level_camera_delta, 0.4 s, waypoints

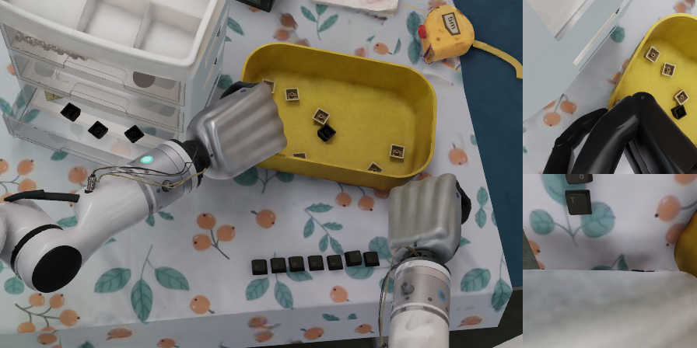R 304 857 322, 29 95 9, -11 -6 99, 24, tips -11 98 112, -27 120 138, -27 80 81, -39 88 64, -56 85 55. L 65 819 430, 4 92 38, 92 -19 35, 3, tips 1 100 105, 23 108 136, 24 80 83, 37 88 66, 53 88 56. Camera 866, 10 90 41, 99 -11 0

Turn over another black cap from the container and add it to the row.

R500501497501495552508t500500500i500499500 L500500500500500500497t500500501i500500500
